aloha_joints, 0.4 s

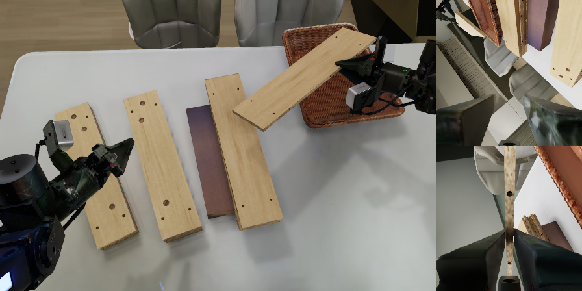R joints -28 140 89 11 -60 -119, 551 -349 210, 71 61 -34, -35 -11 -93, 8. L joints -5 104 42 32 38 -37, 426 130 274, 65 -64 -41, 14 63 -76, 35. Camera 173 13 800, 38 -8 -92, -21 -98 0
[-0.080, 1.822, 0.740, 0.566, 0.671, -0.639, 0.41, -0.481, 2.442, 1.548, 0.189, -1.039, -2.076, 0.10]

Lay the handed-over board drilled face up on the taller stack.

[-0.140, 1.795, 0.777, 0.489, 0.616, -0.341, 0.40, -0.345, 2.237, 1.351, 0.191, -0.783, -1.963, 0.00]
